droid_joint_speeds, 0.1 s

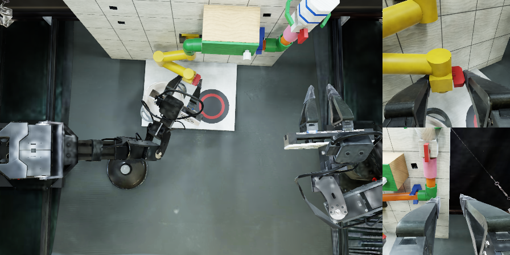R joints 23 -22 35 -80 108 106, 122 -237 358, 100 5 -8, 5 -100 2, 25. L joints 2 30 27 -69 -69 31, 209 8 104, 88 -46 -13, -46 -89 2, 42. Camera -2 0 949, 9 1 -100, 1 -100 -1

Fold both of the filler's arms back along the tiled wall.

[0.00, 0.00, 0.00, 0.00, 0.00, 0.00, 0.63, 0.04, 0.27, -0.63, -0.60, -0.26, 0.42, 1.00]
